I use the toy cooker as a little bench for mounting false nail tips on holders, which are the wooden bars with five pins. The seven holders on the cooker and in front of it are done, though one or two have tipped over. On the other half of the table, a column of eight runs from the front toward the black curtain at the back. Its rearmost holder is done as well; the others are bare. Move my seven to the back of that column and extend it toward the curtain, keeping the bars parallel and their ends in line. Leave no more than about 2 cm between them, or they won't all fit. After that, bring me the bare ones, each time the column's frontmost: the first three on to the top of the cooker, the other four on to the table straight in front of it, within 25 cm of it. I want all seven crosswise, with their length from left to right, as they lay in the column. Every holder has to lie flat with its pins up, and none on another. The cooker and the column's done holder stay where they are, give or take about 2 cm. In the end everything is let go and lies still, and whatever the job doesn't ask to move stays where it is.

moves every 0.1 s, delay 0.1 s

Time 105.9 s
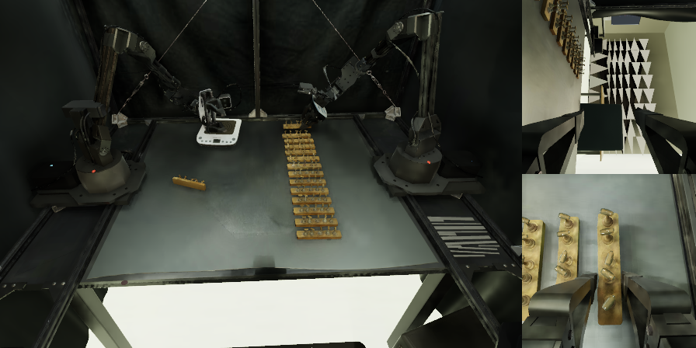C538 R535643506436577501501502400022 L468613458568500427500600500050

R501502497
R500501497
hold
hold
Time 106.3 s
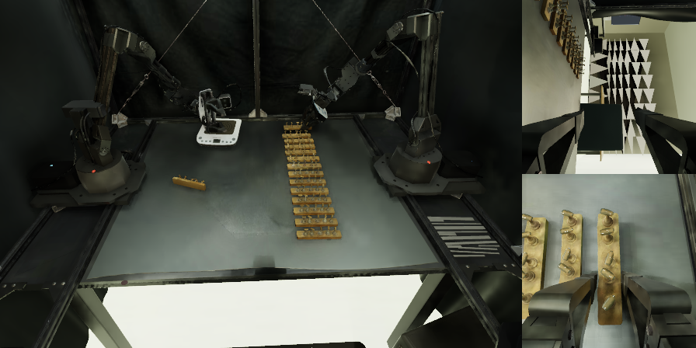C538 R536643505436577500501501400022 L468613458568500427500600500050

hold
R499503501 L494503494508503500500
R498506502 L489508488516505499500
R498508502 L485508484521506498500
R498509503 L483508481522506499500
R499505503 L483509480523506499500
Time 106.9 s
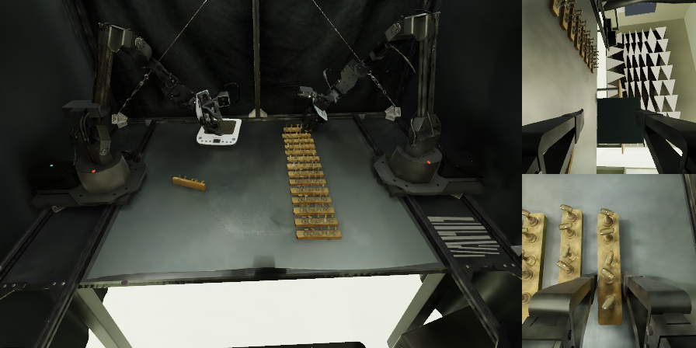C538 R536646504436577499501500400022 L465616455564513425502598518050

R499502502 L483510478523506499500
R500502502 L483510478522507499500
R500502501 L483511478522507499500
R500502501501500500514 L483511478522507499500
